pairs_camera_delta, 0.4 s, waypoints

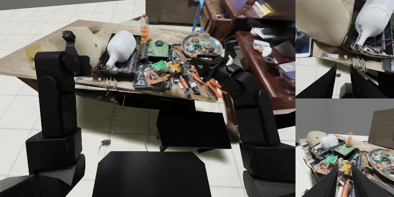R 189 -153 459, -60 -63 50, 80 -48 36, 29. L -248 -121 480, -4 -17 99, 100 -4 3, 31. Base. Camera 475, 0 -50 -86

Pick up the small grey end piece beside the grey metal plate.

R: position x=+0 y=+0 z=+0 rotation rx=-0.1 ry=+0.1 rz=+0.0 grip=+1 | L: position x=-2 y=-1 z=+15 rotation rx=-1.2 ry=-1.7 rz=-1.9 grip=-9
